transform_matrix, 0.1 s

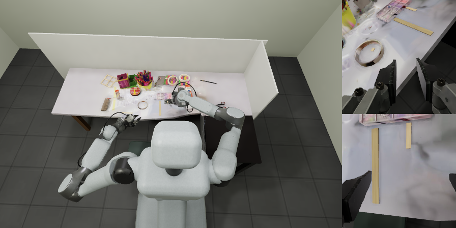R 614 38 74, 32 31 -90, 8 -95 -30, 91. L 461 270 123, 69 -45 -57, -63 -75 -17, 23. Camera -164 10 1328, 48 1 -88, 4 -100 1
right matrix: 0.944 0.084 0.318 0.614 -0.019 -0.951 0.307 0.038 0.328 -0.296 -0.897 0.074; gripper: 0.091
left matrix: 0.354 -0.633 0.688 0.461 -0.478 -0.755 -0.449 0.270 0.804 -0.170 -0.570 0.123; gripper: 0.023

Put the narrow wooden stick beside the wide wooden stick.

right matrix: 0.946 0.090 0.312 0.583 -0.014 -0.949 0.315 -0.014 0.324 -0.303 -0.896 0.078; gripper: 0.100
left matrix: 0.317 -0.787 0.529 0.490 -0.644 -0.588 -0.489 0.309 0.696 -0.186 -0.693 0.103; gripper: 0.022
